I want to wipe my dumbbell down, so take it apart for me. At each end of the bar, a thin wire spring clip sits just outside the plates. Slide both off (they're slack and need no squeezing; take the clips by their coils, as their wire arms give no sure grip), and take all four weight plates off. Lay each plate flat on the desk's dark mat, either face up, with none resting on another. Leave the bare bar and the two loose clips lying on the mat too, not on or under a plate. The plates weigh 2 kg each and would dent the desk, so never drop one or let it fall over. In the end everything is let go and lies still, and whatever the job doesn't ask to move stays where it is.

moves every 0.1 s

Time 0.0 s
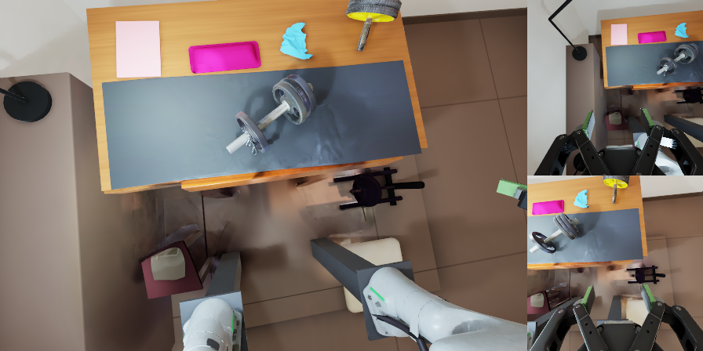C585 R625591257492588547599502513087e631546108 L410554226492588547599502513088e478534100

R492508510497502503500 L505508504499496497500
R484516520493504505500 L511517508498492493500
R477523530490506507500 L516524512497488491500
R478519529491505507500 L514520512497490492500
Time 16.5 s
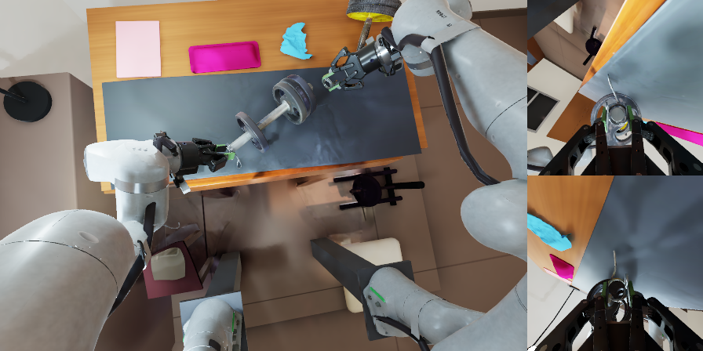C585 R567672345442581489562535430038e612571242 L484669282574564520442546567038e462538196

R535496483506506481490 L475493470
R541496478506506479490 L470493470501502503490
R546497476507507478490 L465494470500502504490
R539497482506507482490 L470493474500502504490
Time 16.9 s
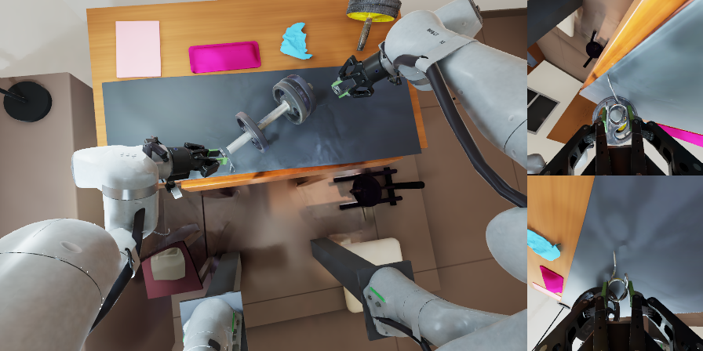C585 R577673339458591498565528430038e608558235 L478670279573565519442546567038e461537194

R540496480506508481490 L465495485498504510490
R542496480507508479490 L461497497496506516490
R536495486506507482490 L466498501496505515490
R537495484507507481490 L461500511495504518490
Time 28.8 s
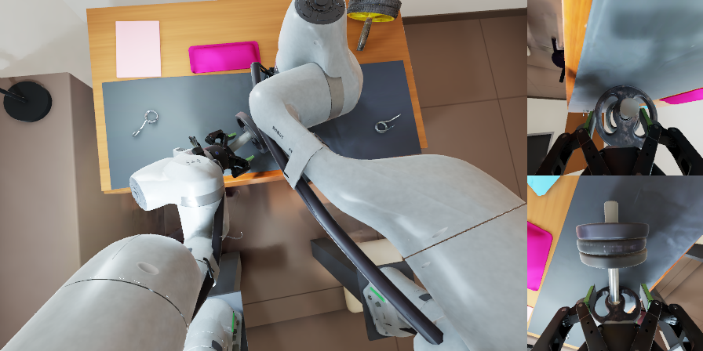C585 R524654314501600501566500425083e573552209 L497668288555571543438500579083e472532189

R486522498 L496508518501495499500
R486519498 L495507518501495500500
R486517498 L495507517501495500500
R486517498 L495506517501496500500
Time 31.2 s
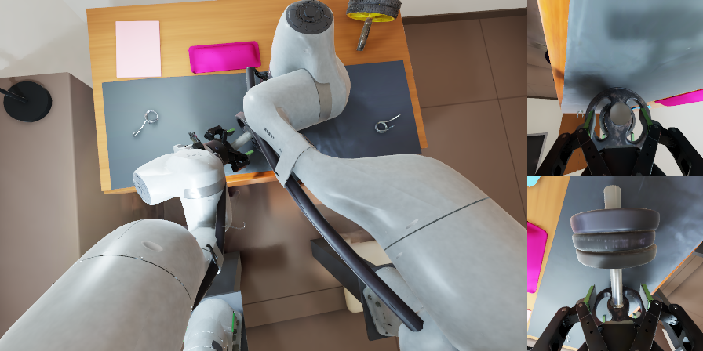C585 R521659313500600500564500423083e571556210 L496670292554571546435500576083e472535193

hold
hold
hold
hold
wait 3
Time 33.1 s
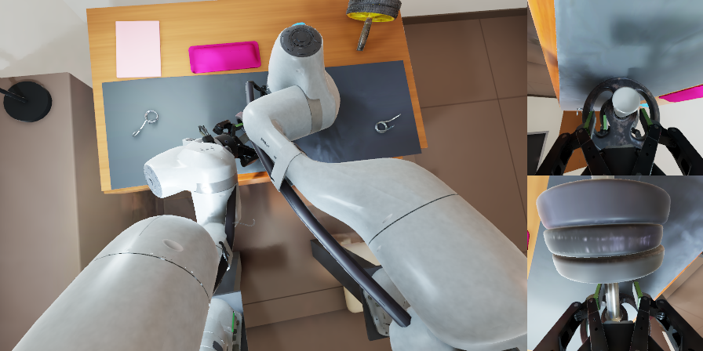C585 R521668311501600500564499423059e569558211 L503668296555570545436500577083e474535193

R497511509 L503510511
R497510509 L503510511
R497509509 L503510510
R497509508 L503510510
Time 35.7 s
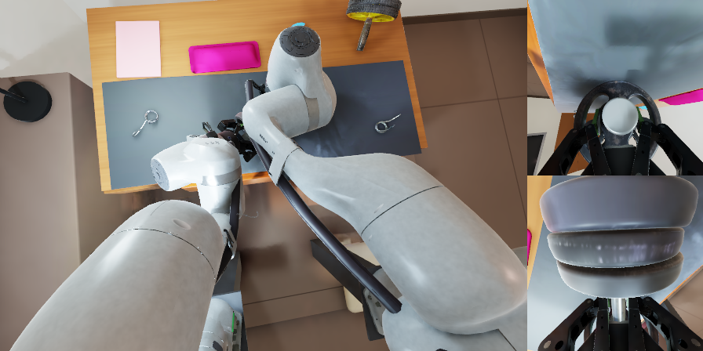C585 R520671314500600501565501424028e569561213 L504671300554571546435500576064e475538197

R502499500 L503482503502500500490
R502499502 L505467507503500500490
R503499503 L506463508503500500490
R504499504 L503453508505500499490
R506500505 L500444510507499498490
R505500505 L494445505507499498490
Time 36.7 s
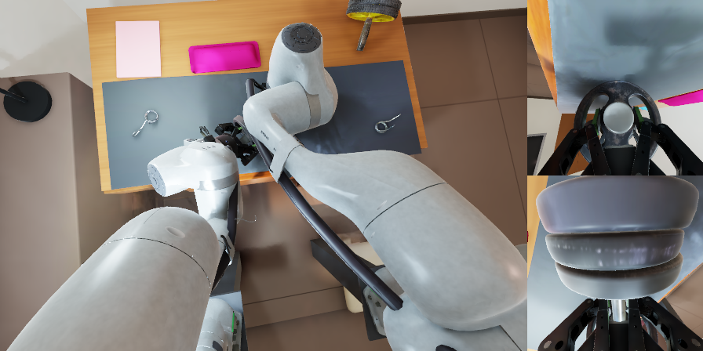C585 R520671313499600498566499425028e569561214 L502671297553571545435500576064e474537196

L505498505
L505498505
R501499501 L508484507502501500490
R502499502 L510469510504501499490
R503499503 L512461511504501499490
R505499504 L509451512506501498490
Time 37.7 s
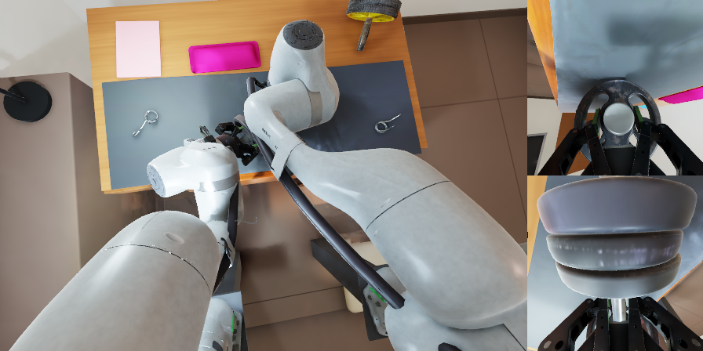C585 R520671313499600497566499425028e570561214 L502670296553571546435500576064e474536195

R500500500500500500490 L500500500500500500490
R500500500 L500500500
L504500503
L504497504
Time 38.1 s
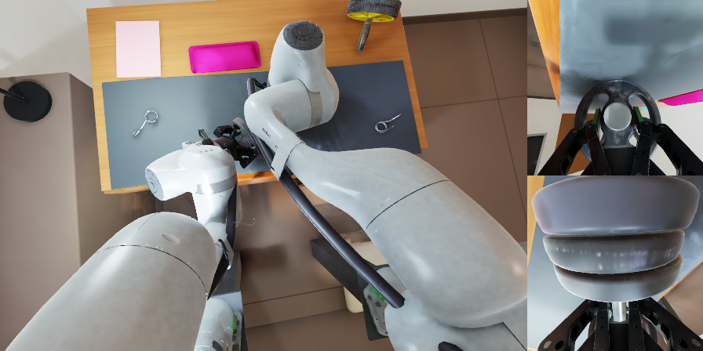C585 R520671313498600497566498425028e570561214 L501671295553571546435500576064e474536194

L504497504
R501499501 L506483507502500500490
R502499502 L508468510503500500490
R503499503 L509460511504500500490
R504499504 L506450513506500499490
R506499505 L502440514508500497490
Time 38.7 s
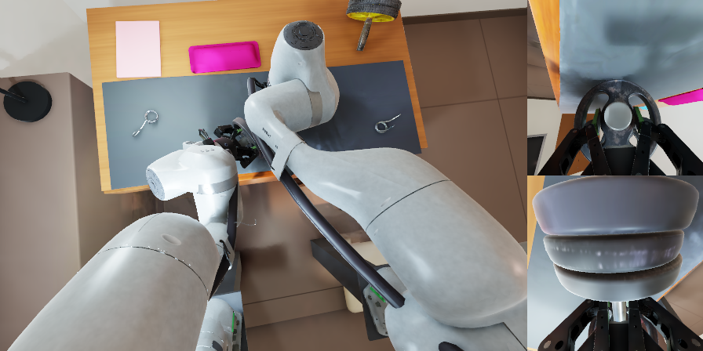C585 R520671313498600497566498425028e570561214 L501670295553571546435499576064e474536194

R506499505 L496441508508500497490
R506500505 L490444503507500497490
R505502505 L484448497507500497490
R500500500500500500490 L500500500500500500490
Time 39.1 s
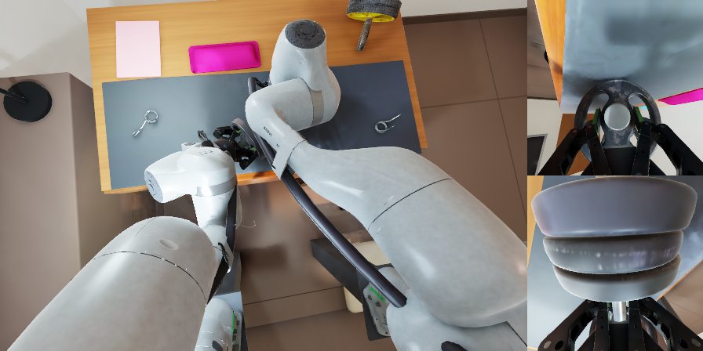C585 R521671313498600496566498425028e570561215 L500670293553571546435499576064e473535193

R500500500 L500500500
L505500503
L506497505
L506497505
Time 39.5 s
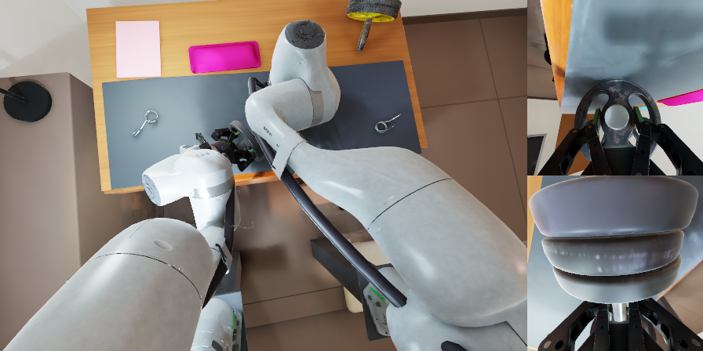C585 R520671312498600496566498425028e570561215 L499671292553571546435499576064e473535193

L506497505
R502499502 L508483508
R503500503 L511468511503499500490
R503500503 L511465512503499500490
R505500505 L511457514505499499490
R506500506 L509449517506499497490
R506500506 L505450513506499497490
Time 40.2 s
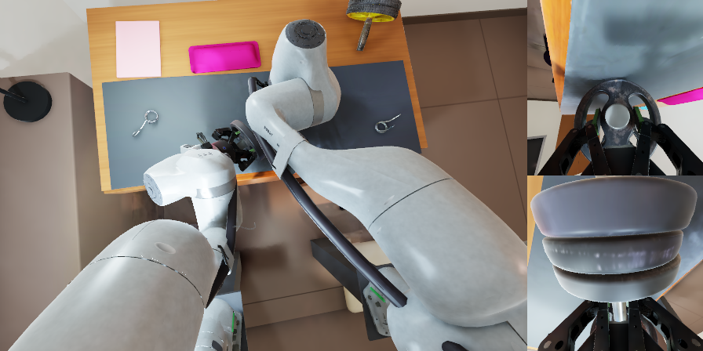C585 R521671313498600496566498425028e570561215 L500670293552572546435498576064e473535193

R506500505 L501452510506498497490
R506501505 L496454505505498497490
R505501505 L492455501505498497490
R505502505 L487456497505498497490
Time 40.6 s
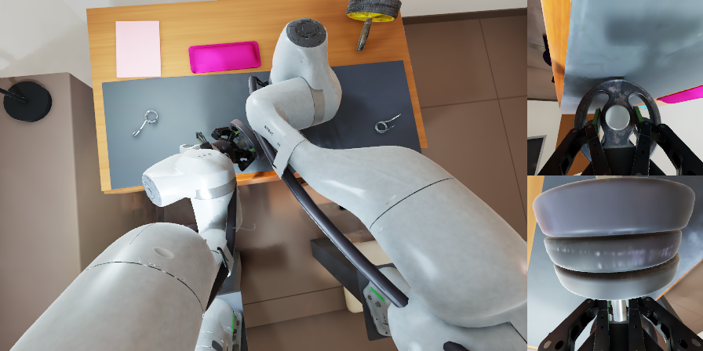C585 R521670313498600496566498425028e570560215 L499669292552572547435498576064e473534192

R505502505 L482457493505499497490
R500500500500500500490 L500500500500500500490
R500500500 L500500500
L503499503
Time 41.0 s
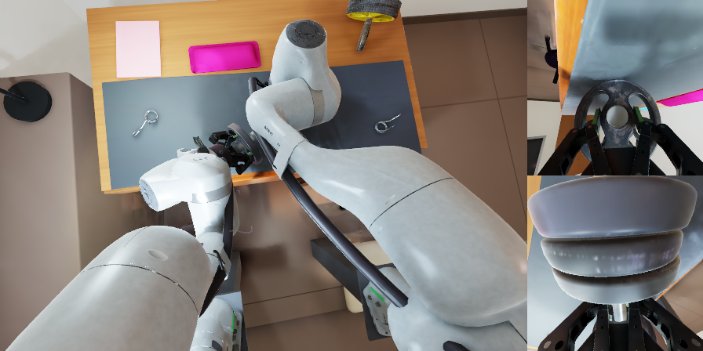C585 R521671312498600495566498425028e570561215 L498671290551572546434498576064e473534191

L504496505
L504496505
L504495505
L505485509502500497490
L505475513503499495490
L505469515504499494490
L504464517505499494490
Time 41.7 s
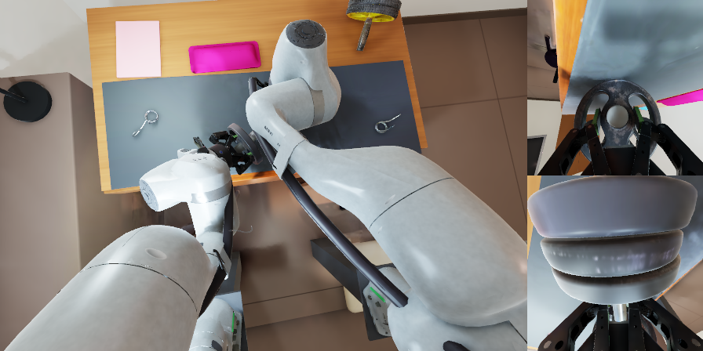C585 R521671312498600495566498425028e570561215 L498671290552571546435499576064e472534192

L504464516505498495490
L503465516505498495490
L503465516505498496490
L503465516505498496490
L503466516505498496490
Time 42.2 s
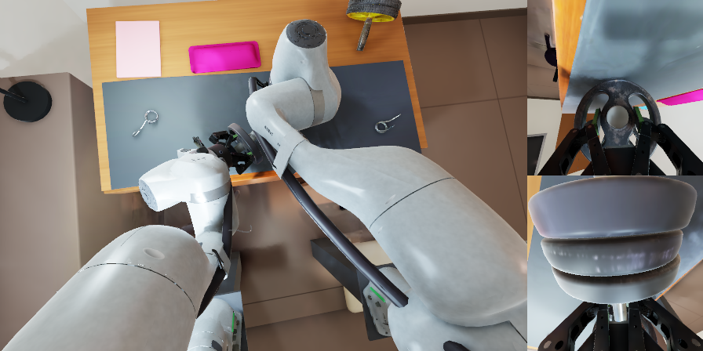C585 R521671312498600495566498425028e571560215 L498670290553571547434499576064e472534191

L503466516505498496490
L503467515505499496490
L503470513504499496490
R499503498 L503476510503499497490
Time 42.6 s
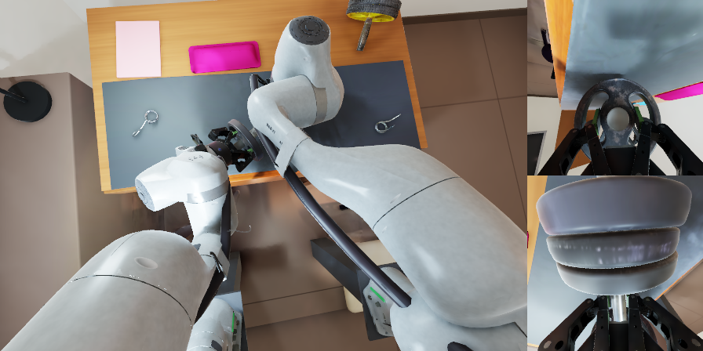C585 R521669313497600496566499425028e571560215 L498666292554569549434498575064e472533190

R499504497 L502481508502499498490
R498505496 L500500500500500500490
R498505496
R498505496 L500505499
R498505496 L501509497
R498505496 L501514496
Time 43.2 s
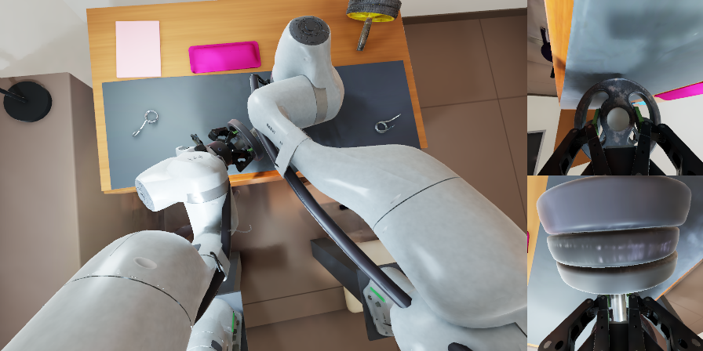C585 R521669313497600496566499425028e571560215 L498667292554568549434499575064e472533190

R498505497 L501517495
R498503497 L501520494
R499502499 L501521494
L502523494
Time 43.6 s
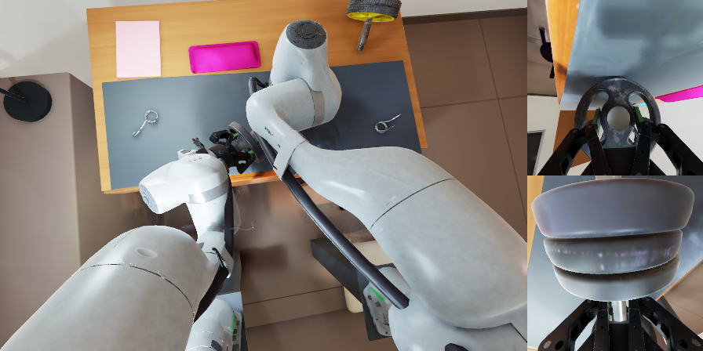C585 R521671312498600496566498425028e570560214 L499670291554568550433499574064e472534191

L501520494
L500517495
L500516495
L500516495
R502499503 L501512492499502501490
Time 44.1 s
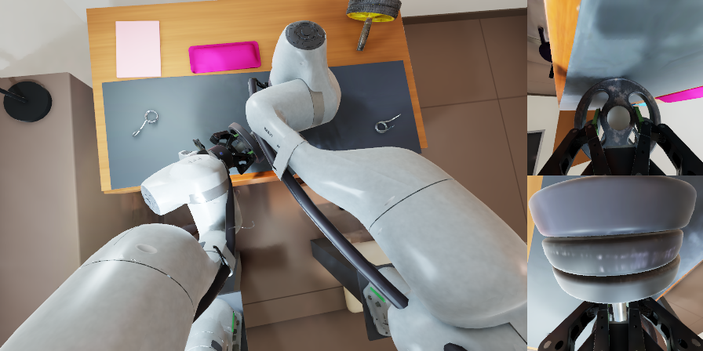C585 R521671312498600496566498425028e570560214 L499670291554567550433498574064e472534192

R504499504 L501508489498503501490
R505499506 L497511485498503502490
R507499507 L492514480497503502490
R507499507 L487514475497503502490
R507499507 L481514470497503502490
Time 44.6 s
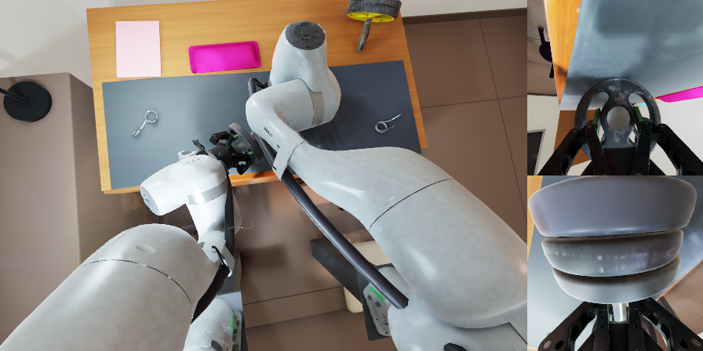C585 R521671312498600496566498425028e570560214 L499670291555567550433498574064e471534192

R507499507 L476514465497503502490
R507499507 L471513462496503503490
R507499507 L469513460496502504490
R507499507 L468512460496502504490
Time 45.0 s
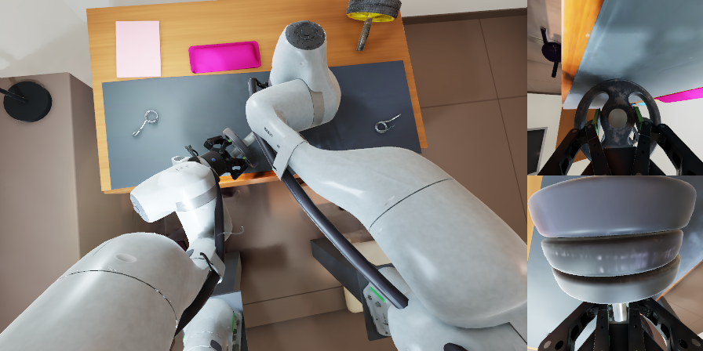C585 R521671312498600496566498425028e570560214 L494670287556566550433499575064e470533190

R507499507 L468512460496502504490
R507499507 L468512460496502504490
R500500500 L500500500500500500490
L500500500
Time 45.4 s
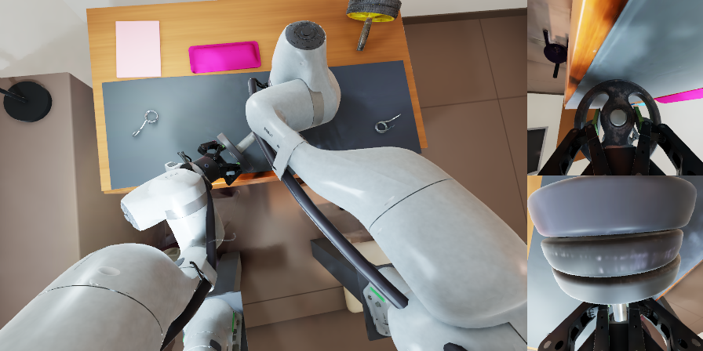C585 R521671312498600496566498425028e570560215 L491670283556566551433499575064e469532188

L505500504
L504501504
L504501504
R501500500 L505496501496501505490
R501500501 L506491499493501509490
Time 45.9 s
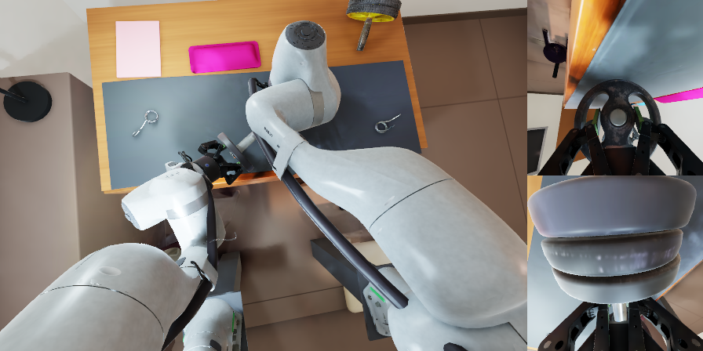C585 R521671312498600496566498425028e570560215 L491670284555567550433499575064e469532188

R502500502 L503494495493501509490
R503500502 L499496492494501506490
R503500502 L494496488497501503490
R503500502 L490497485497501502490
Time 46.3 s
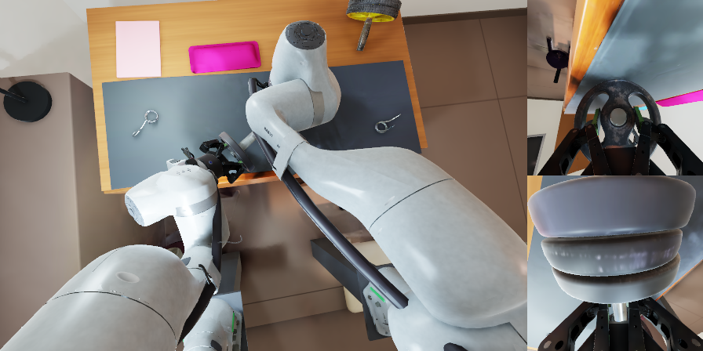C585 R521671312498600496566498425028e570560215 L491670284552571547433499575064e471531187

R503500502 L485497481498501502490
R503500502 L480496477498501502490
R503500502 L477496474
R503500503 L475496472
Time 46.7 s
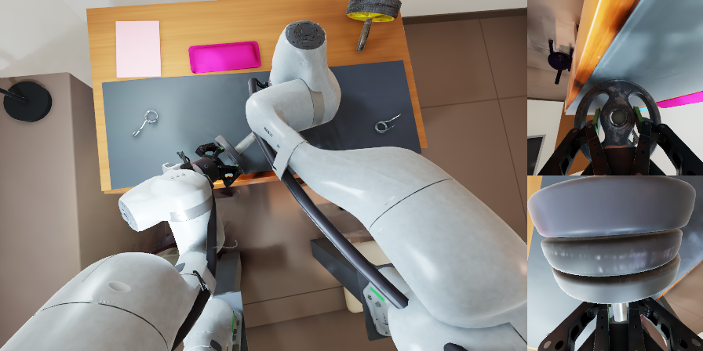C585 R521671312498600496566498425028e570560215 L488670280551572547433499574064e470530185

R503500503 L472494471
R503500502 L469492470
R503500502 L468488473498503505490
R503500502 L469484476497504508490
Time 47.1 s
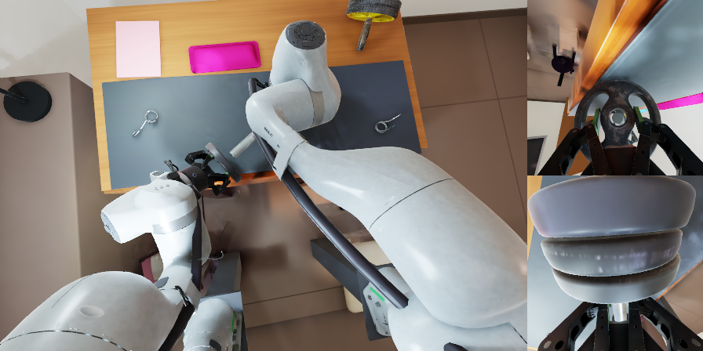C585 R521671312498600496566498425028e570560215 L480670274551573545434499575064e468528181

R502500502 L469480483494505514490
R501500501 L469477489491506520490
R500500500 L466479497489506524490
L464482504489506526490
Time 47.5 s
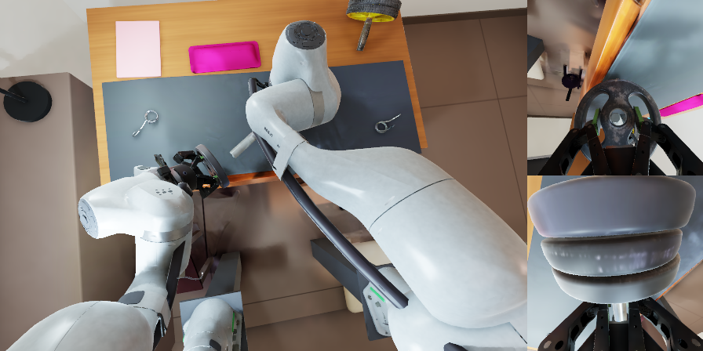C585 R521671312498600496566498425028e570560215 L472666271540585533441496581064e469526176

L462489510490506526490
L458496515490506526490
L453502521491506526490
R500500499 L450505527492507527490
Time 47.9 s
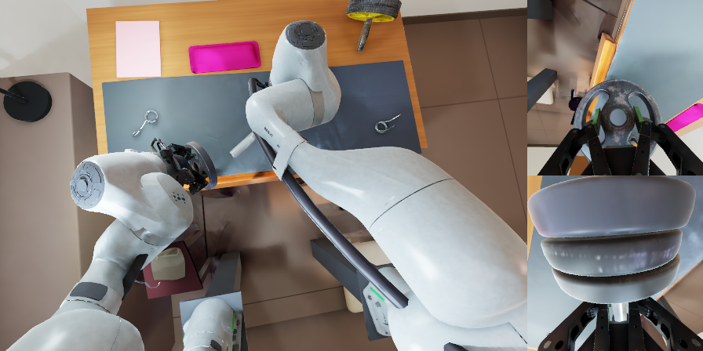C585 R521671312498600496566498425028e570560215 L461664271520596518448494586064e469525175

R501500499 L448508533492507527490
R501500498 L448511537492508527490
R501500498 L449513538491509527490
R502500497 L449515538491510527490
